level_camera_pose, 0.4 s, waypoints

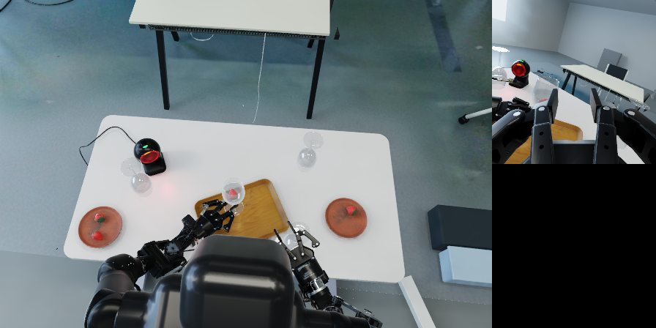R 128 1025 314, -47 -7 88, 85 -29 43, 43. L -24 1223 467, 71 10 69, 70 0 -72, 28. Camera 1293, 2 89 45, 100 -2 0
R532756329453493588585471543043 L494806367571510569570500428028

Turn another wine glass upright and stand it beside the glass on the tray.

R540765318473486595596491526042 L485799358571516569570500428028
